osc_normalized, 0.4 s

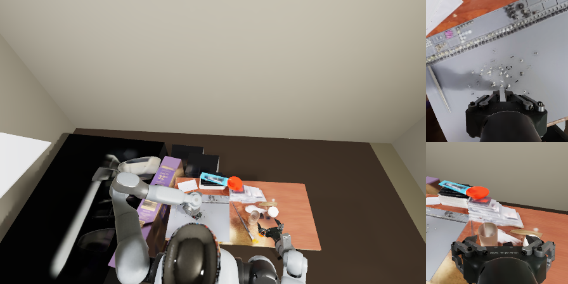R 303 -344 169, 79 21 -58, 26 -97 0, 102. L 331 78 26, 1 0 -100, -35 -94 0, 13. Camera -60 -46 1337, 62 3 -79, 6 -100 1

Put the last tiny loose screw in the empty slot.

[0.000, 0.000, 0.000, 0.000, 0.000, 0.000, -1.00, -0.038, -0.020, -0.022, -0.002, 0.007, -0.044, 0.75]
